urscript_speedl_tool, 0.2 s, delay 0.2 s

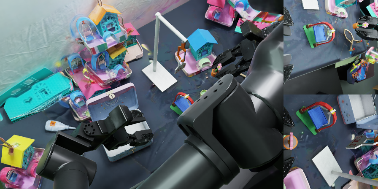R 267 942 588, -70 71 -11, -10 6 99, 23. L 12 901 365, 68 61 40, 45 9 -89, 32. Camera 1084, 0 89 46, 100 0 0

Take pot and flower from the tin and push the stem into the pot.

speedl(in_tool([-0.073, 0.108, 0.010, -0.29, -0.20, 0.28]), a=5) # right
rq_move(217) # right
speedl(in_tool([-0.100, -0.022, -0.064, 0.09, -0.37, -0.23]), a=5) # left
rq_move(152) # left
